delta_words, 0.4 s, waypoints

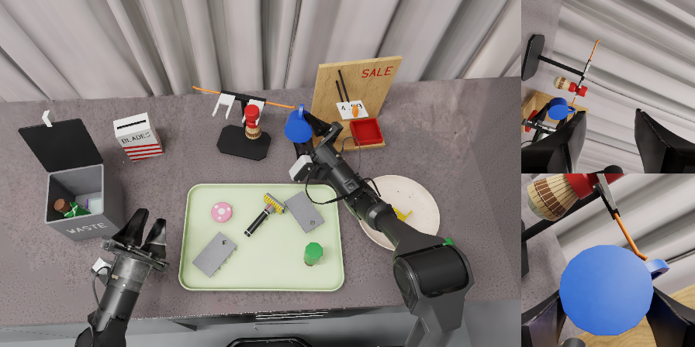R 86 727 496, -53 -1 85, 40 -88 24, 66. L -217 641 234, 26 -4 96, -38 -92 6, 44. Camera 848, -2 89 46, 100 2 0

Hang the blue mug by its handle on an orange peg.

R right 2 up 3 away 4 cw 1 tipleft 3 close 10 L right 0 tipaway 0 open 1
